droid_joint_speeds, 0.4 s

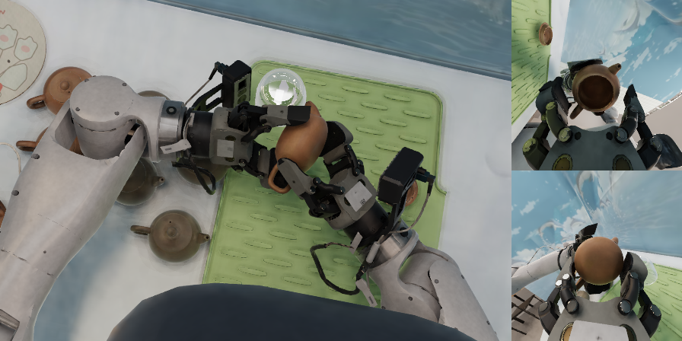R joints -80 -68 54 -84 -44 -36 -16, 412 12 175, 57 78 26, 76 -38 -53, 85. L joints 68 -77 -73 -73 -25 14 -71, 411 11 175, 12 -99 -3, 42 3 91, 99. Camera 179 18 1012, 22 5 -97, 22 -98 0

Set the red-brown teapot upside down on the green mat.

[-0.05, 0.20, 0.07, -0.29, 0.19, 0.31, 0.43, 0.64, 0.08, 0.44, 0.01, -0.24, -0.01, -0.03, 0.04, 0.17]
